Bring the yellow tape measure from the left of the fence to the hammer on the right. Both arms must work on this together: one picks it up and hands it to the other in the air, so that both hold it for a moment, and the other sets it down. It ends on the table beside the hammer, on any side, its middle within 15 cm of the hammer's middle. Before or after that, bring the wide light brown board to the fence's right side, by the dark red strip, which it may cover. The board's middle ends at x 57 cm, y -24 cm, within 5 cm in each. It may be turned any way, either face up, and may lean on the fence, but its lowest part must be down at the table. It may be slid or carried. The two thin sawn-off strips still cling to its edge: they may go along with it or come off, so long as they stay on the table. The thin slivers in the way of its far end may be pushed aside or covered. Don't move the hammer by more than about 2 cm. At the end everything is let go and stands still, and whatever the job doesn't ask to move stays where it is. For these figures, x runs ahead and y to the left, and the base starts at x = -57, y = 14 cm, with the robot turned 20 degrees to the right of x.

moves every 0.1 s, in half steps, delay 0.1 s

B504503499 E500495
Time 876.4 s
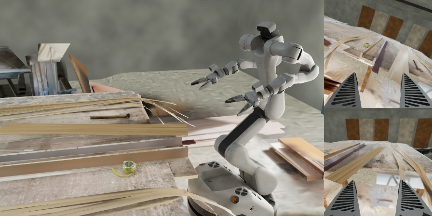C520 R559657802413538470467499594119e719616834 L601657680409533474463468587119e752617745 E500530

B508506499
B512509499
B516511499
B517512499
B518513500
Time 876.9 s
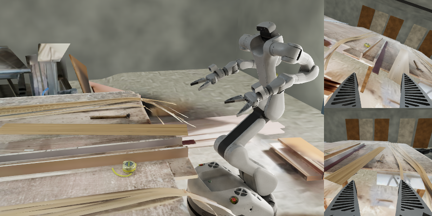C520 R558657801413538470467499594119e718616833 L600657679409533474463468587119e751617744 E500530

B518513500
B518513500
B518513500
B518513500
B518513500
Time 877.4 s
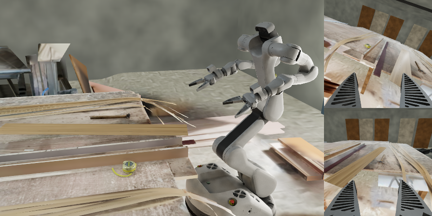C520 R554657795413538470467499594119e714616827 L596657673409533474463468587119e747617738 E500530

B518513500
B518513500
B518513499
B518513499
B518513500
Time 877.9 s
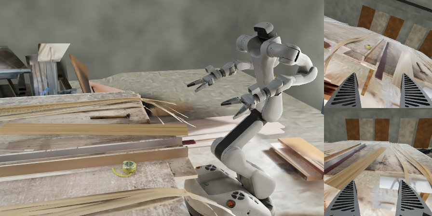C520 R550657790413538470467499594119e710616822 L592657668409533474463468587119e743617733 E500530

B518513500
B518513500
B518513500
B518513500
B518513500
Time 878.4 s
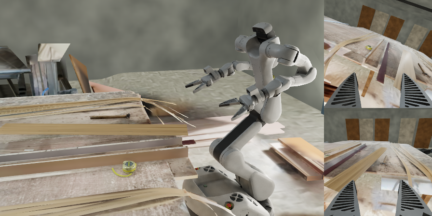C520 R547657785413538470467499594119e707616817 L589657663409533474463468587119e739617728 E500530

B518513500
B518513500
B518513500
B518513500
B518514500
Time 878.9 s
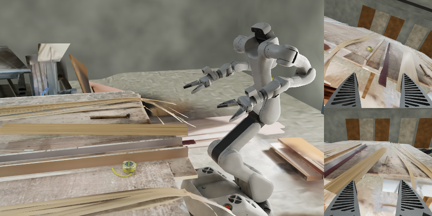C520 R544657781413538470467499594119e703616812 L585657659409533474463468587119e736617724 E500530

B518514500
B518514500
B518513500
B518513500
B518513500
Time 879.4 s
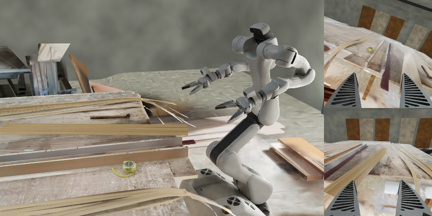C520 R540657775413538470467499594119e699616807 L582657653409533474463468587119e732617718 E500530

B518513500
B518513500
B518513500
B518513500
B518513500
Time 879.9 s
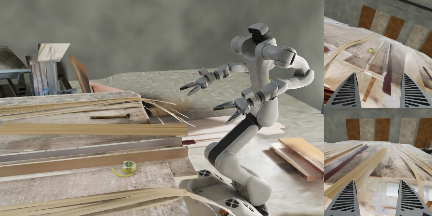C520 R536657770413538470467499594119e696616802 L578657648409533474463468587119e728617713 E500530

B518513500
B518513500
B518513500
B518513500
B518513500
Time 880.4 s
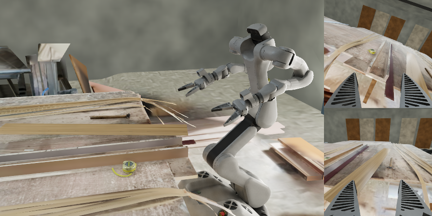C520 R532657765413538470467499594119e692616797 L574657643409533474463468587119e725617708 E500530

B518513500
B518513500
B518513500
B518513500
B518513500
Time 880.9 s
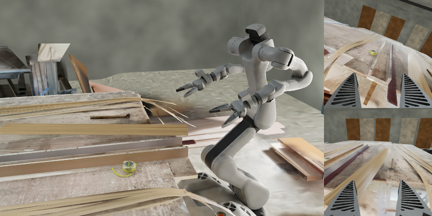C520 R529657760413538470467499594119e689616792 L571657638409533474463468587119e721617703 E500530

B518513500
B518513500
B518513500
B517514500
B517514500
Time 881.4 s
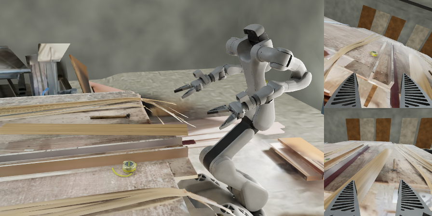C520 R525657755413538470467499594119e685616787 L567657633409533474463468587119e717617698 E500530

B518514500
B518513500
B518513500
B518513499
B518513499
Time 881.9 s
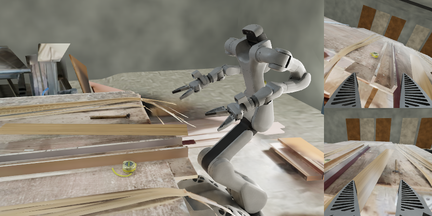C520 R522657750413538470467499594119e682616782 L564657628409533474463468587119e714617693 E500530

B518513500
B518513500
B518513500
B518513500
B518513500
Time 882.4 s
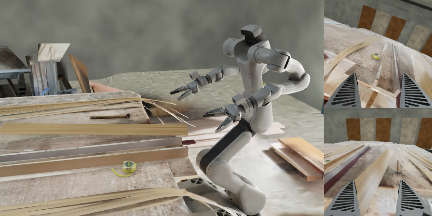C520 R518657745413538470467499594119e678616776 L560657623409533474463468587119e710617687 E500530

B518513500
B518513500
B518513500
B518513500
B518513500
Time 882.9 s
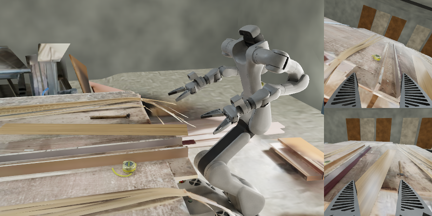C520 R514657740413538470467499594119e674616771 L556657618409533474463468587119e707617682 E500530

B518513500
B518513500
B518513500
B518513500
B518513500
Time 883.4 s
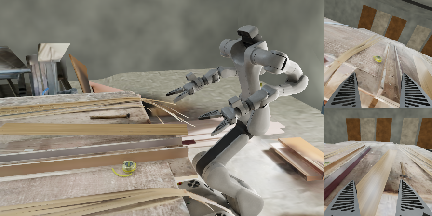C520 R511657735413538470467499594119e670616766 L553657613409533474463468587119e703617677 E500530

B518513500
B518513500
B518513500
B514511500
B509508500
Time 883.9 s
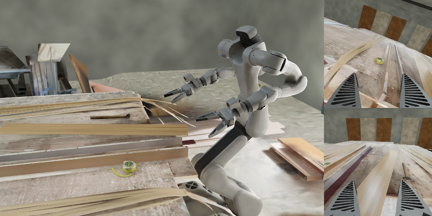C520 R507657730413538470467499594119e667616762 L549657608409533474463468587119e700617673 E500530

B506505500
hold
hold
hold
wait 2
R527518501516496508460
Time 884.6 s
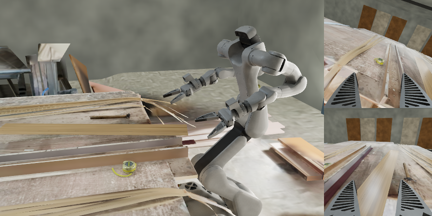C520 R506657728413538470467499594119e666614760 L548657606409533474463468587119e698617671 E500530

R552534502534492517460
R589562500551486523465
R611574500562482529490
R623582495566480528495
R622580497566482528500
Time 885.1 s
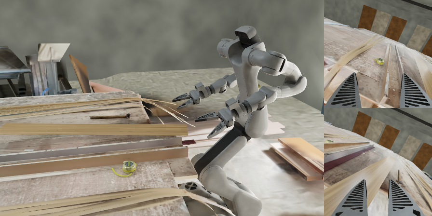C520 R523666729408530477464453581063e671599766 L548657606409533474463468587119e698617671 E500530

R617580500566482530500
R613582500566484530500
R582588498567486533500
R549596501569488533500
R490592492560492534500
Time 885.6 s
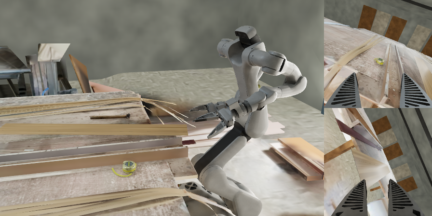C520 R548683726404518477474410536063e672599763 L548657606409533474463468587119e698617671 E500530

R446586485553494536500
R415544478528496529500
R399510479508500520500
R416492478502500513500
R434494483501500509500
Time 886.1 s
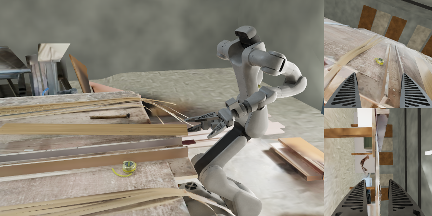C520 R537698720403501476499400502063e660625754 L548657606409533474463468587119e698617671 E500530

R464498493
R485500499
hold
hold
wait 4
R500500500500500500460
